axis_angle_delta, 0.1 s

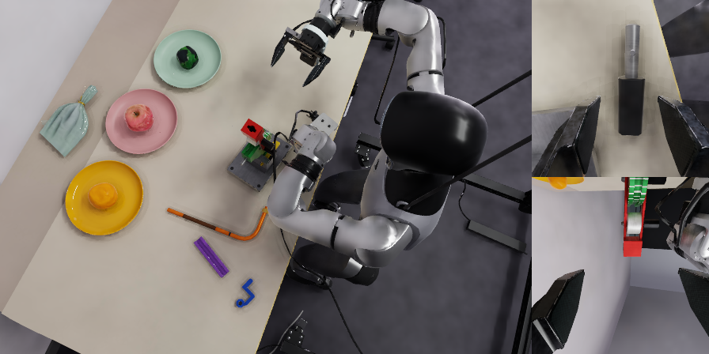R 297 -154 215, 19 96 -22, -98 19 -2, 80. L 196 -71 35, -6 -27 -96, -95 31 -3, 48. Camera 153 304 972, 12 -27 -96, -91 -40 0

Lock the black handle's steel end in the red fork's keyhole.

right rotation: 0.60 0.20 0.77 0.1; gripper: 8.1
left position: -0.2 -0.1 -1.1; rotation: 0.15 0.26 -0.95 0.5; gripper: 4.7
